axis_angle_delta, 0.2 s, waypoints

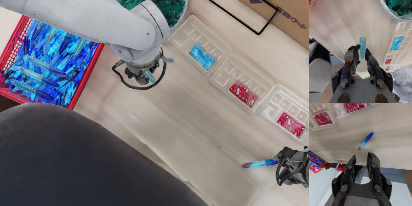R 377 -248 106, 0 23 -97, -22 -95 -23, 33. L 370 143 98, -1 -5 -100, 95 -30 1, 13. Camera 193 -13 972, 14 10 -98, 60 -80 0

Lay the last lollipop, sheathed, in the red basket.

right gripper: 3.4
left position: -0.3 0.0 2.3; rotation: -0.43 -0.14 -0.89 20.4; gripper: 0.0
